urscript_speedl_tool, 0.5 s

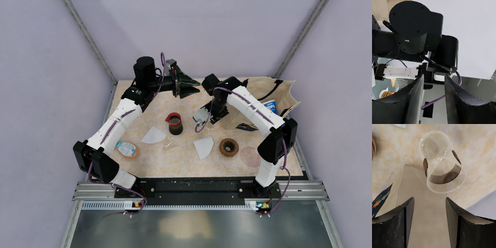R 131 670 445, -13 98 12, -59 -17 79, 45. L 24 448 421, 97 9 22, 8 -99 7, 29. Camera 854, -3 87 50, 100 3 0

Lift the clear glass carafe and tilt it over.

speedl(in_tool([0.001, 0.003, 0.012, 0.00, 0.00, -0.02]), a=5) # right
rq_move(120) # right
speedl(in_tool([0.000, 0.000, 0.000, 0.00, 0.00, 0.00]), a=5) # left
rq_move(166) # left
